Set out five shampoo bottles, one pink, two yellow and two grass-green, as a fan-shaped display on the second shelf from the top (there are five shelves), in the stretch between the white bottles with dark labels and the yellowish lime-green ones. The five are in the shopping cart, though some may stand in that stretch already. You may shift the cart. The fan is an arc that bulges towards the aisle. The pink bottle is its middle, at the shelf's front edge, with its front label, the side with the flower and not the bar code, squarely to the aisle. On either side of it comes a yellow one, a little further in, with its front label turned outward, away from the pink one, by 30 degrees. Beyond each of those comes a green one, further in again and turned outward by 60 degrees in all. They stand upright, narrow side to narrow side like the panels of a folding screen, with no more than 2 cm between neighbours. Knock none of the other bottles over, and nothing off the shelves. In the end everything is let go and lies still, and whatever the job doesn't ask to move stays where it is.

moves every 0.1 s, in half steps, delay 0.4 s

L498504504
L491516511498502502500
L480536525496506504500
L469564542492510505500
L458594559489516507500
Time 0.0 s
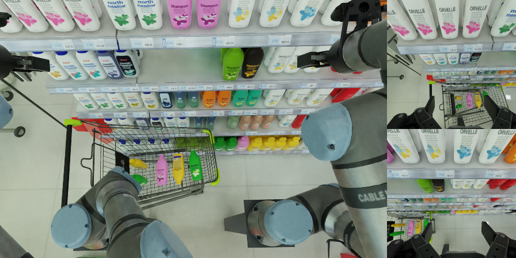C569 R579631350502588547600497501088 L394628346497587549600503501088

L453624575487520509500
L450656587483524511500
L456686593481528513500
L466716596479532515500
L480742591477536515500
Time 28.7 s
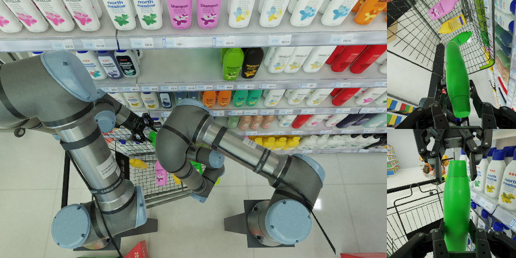C569 R453784346412534534538506592045 L450765348560576476540498592053

L475468510
L481474509
L488482507
L492490505
L496494504
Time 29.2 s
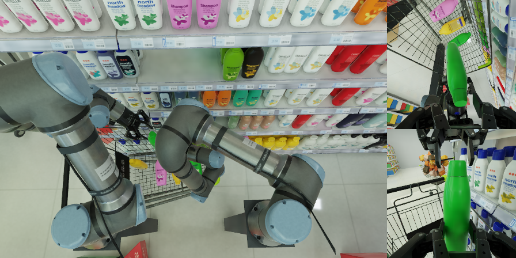C569 R453784346412534534538506592045 L445760350560576476540498592053

L498496502
hold
R505488508498506500490
R516456533496520498490
R536410562494542498490
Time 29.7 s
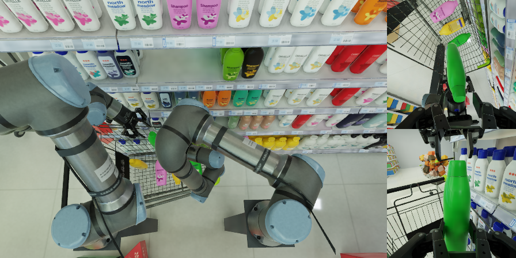C569 R453784346412534534538506592045 L444757351560576476540498592053

R560364586494560498490
R588332598494574500490
R602324593496574500490
R595348572498564502490
R573392549500544502490
R546434527500528502490
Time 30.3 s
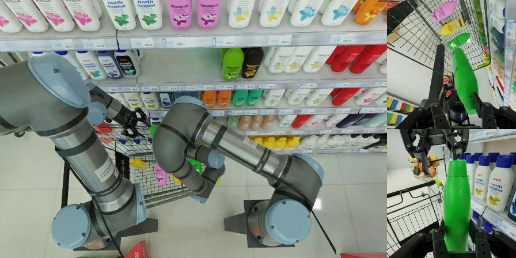C569 R457776352418536545551507586045 L444757351560576476540498592053

R527464514500514500490
R514482507500506500490
R506492502
R504496502
hold
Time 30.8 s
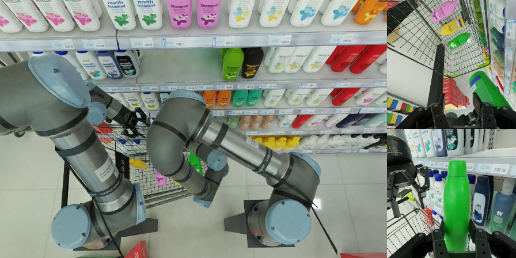C569 R468756362435536566573508568045 L444757351560576476540498592053

hold
hold
hold
R502496506502504500490
R511478523502512500490
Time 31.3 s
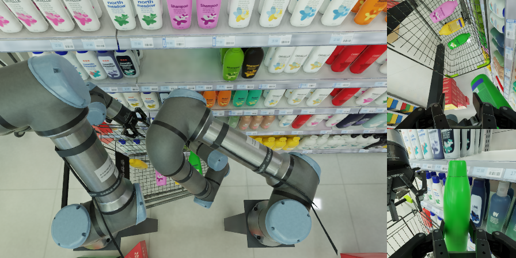C569 R470754363436536568574508566045 L444757351560576476540498592053

R525450546504526498490
R546418569506542496490
R568384587510556497490
R594354596514568497490
R618332594518576497490
R637318581520578497490
R646314564522576497490
R643322545522570497490
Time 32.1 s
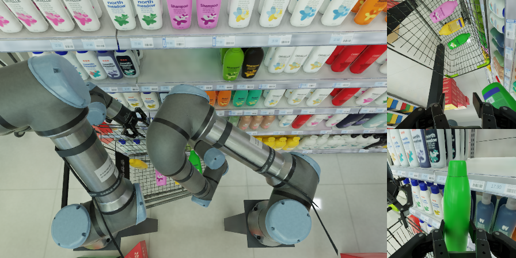C569 R475745371448535578584506554045 L444757351560576476540498592053

R628344528520560497490
R599382515516544499490
R566422506512528499490
R538454502508516501490
R520476499504508500490
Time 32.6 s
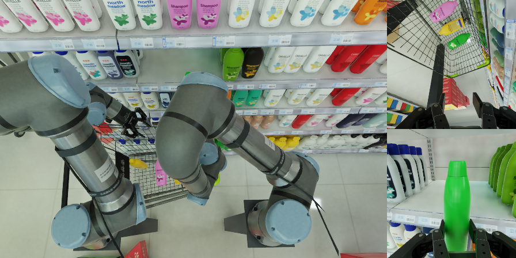C569 R494719383483527595598501518045 L444757351560576476540498592053

R508490499
R504496498
hold
hold
hold
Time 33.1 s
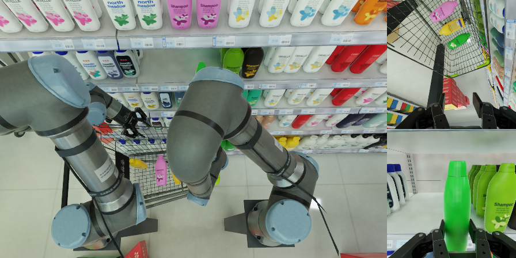C569 R504707384498521598600500502045 L444757351560576476540498592053

hold
R501500512500506500490 L506510496498494500534
R504500524500510500490 L512520495496490502534
R508500537500516500490 L519530491494486504534
R509500543500520500490 L523536489492482505534
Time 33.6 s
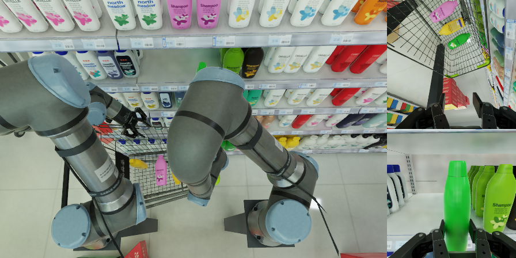C569 R505707384498521598600500502045 L444757351560576476540498592053

R511500547500522500490 L525538488492482505521
R511500547500522500490 L525538488490482505505
R511500547500522500490 L525538488490480505500
R511500549500522500490 L527538486490480505500
R513498549500522500490 L527538484490480505500
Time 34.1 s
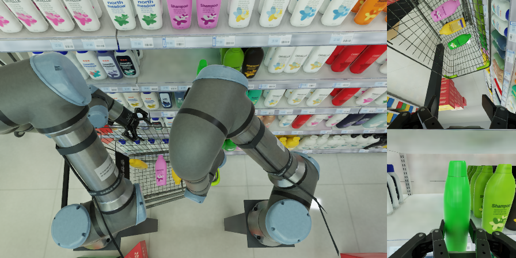C569 R506707387504521598600500496045 L445760350560576477535500594085

R513498549500522500490 L529536482490480505500
R513498549500522500490 L529536482490478505500
R511498545500520500490 L527532484490480505500
R511500545500520500490 L527532482490480505500
R511500547500520500490 L527530480490480505500
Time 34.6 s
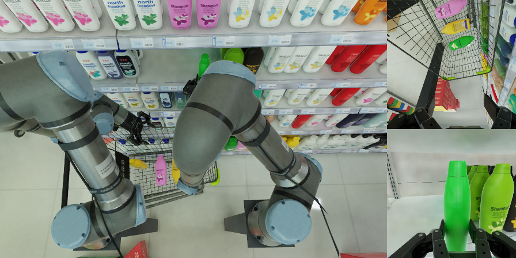C569 R507707394515521597599500485045 L449766348560577480525506597087

R511500547500522500490 L530532478490480503500
R513500549500522500490 L530532478490478503500
R513498549500522500490 L532532476490478503500
R511498541500518500490 L525526480490480503500
R511498541500518500490 L527524480490480503500
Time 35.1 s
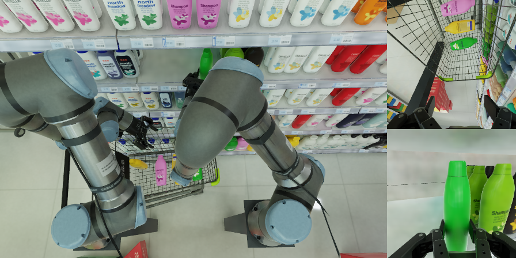C569 R509707401525521594597499474045 L453771346560578482514512598087

R511498543500520500490 L528524478490480503500
R509498541500518500490 L525522480490482503500
R509498543500516500490 L521526489490482505500
R511498543500514500490 L518532501488482507500
R511498545500514502490 L515536509486482507500
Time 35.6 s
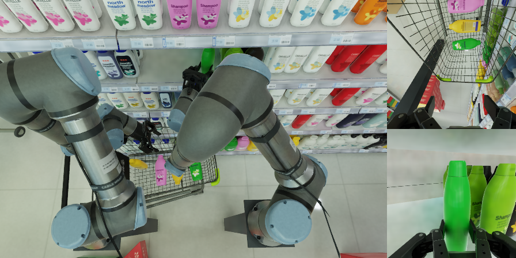C569 R511707408535521591593499464045 L457775342561578484503518598087

R513500547500514502490 L513540517483482509500
R513502549500514500490 L513542521483480509500
R509502539500510500490 L509534517488484507500
R509502539500508500490 L509534517488484507500
R511502541 L511534515488484507500
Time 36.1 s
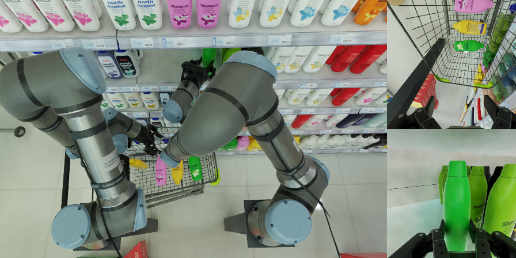C569 R512707414543521588590499456045 L460779341560579485493524597087

R511502543 L511538517488484507500
R513502547 L513540517485482509500
R513502549 L513542519485482509500
R511502541 L511536515488484507500
R509504539 L513538515488484507500
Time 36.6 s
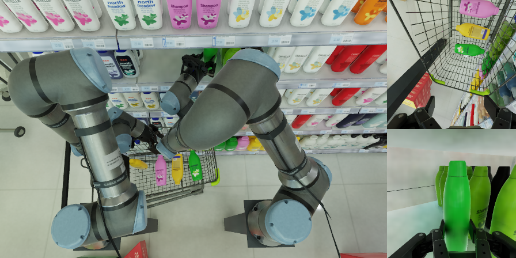C569 R514707420547522586588500452045 L462785344558580485483530594087

R510504537 L513538515488484507500
R510506537 L515542515488484507500
R508506533 L513538513488484507500
R506510524 L513540513488484507500
R505514518 L515540513487484509500
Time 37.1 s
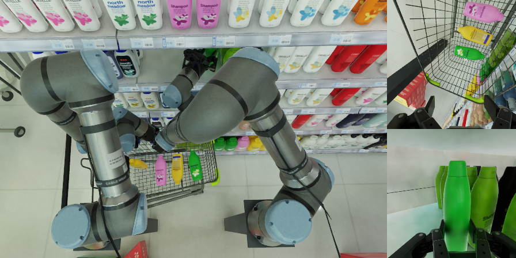C569 R515707426548522585587499451045 L463791346556581484473536589087

R503520510 L515542513487482509500
R502520506 L515538511489484507500
R500516504 L515540511489484507500
R500512504 L515540511489484507500
R500508502 L514532507492486505500
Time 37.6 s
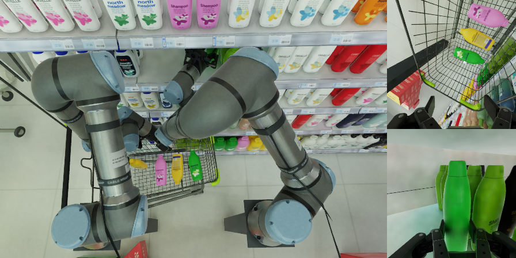C569 R516708431548522585587499451045 L465797348554582483464541584087

R500508502498502500514 L514534507489486507500
R500508502498500500510 L514536507489486507500
R500506502498500500510 L516540507489484507500
R500506502498500500510 L518542507489482507500
R500506502498500500509 L520544507489482507500
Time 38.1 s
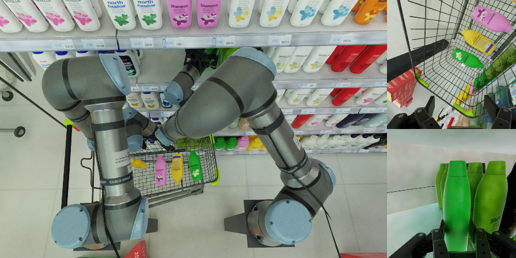C569 R516709431548521585587500451045 L468803350552583483456544578087

R502504500 L518540507489484507500
R502504500 L518540507489484507500
L518542507489482507500
L516538505489484507500
R495500490 L518540503491484507500
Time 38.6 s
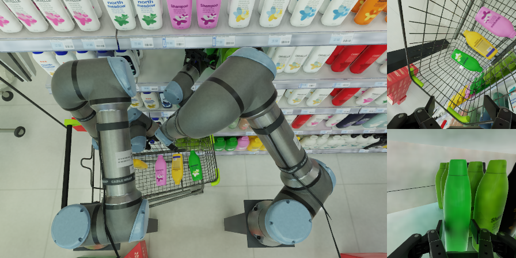C569 R516710431548522585587500451054 L470808351551584483448546572087

R487500479 L518540503491482507500
R482498471 L518542503489482507500
R478496463 L520544503489482507500
R477496460 L520544501489482507500
R477496458 L520544501489482507500
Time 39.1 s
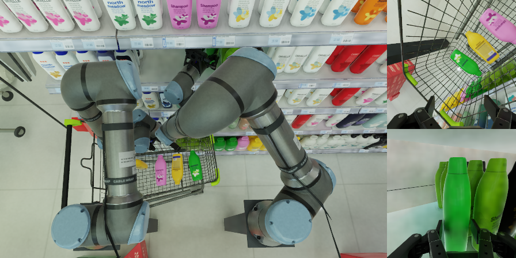C569 R516710431548522585587499451054 L472814352549585482440548564087

R477498458 L520544501491482507500
R479498457502498498500 L520544499491482507500
R479498455502496498500 L520546499491482507500
R481496455502494500500 L520546499489480509500
R484496465 L516536499491484507500
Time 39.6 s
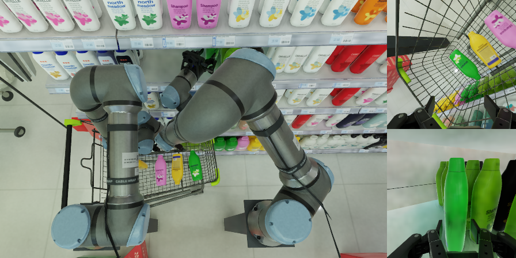C569 R513710426548522585587499451054 L475821352547586482432548556087

R490496463500492500500 L516536497491484507500
R497496462500488500500 L516536497494484506500
R499496458500484500500 L518538495494484506500
R501498454500482500500 L518542495492482505500
R501498452500480500500 L520544495491482507500
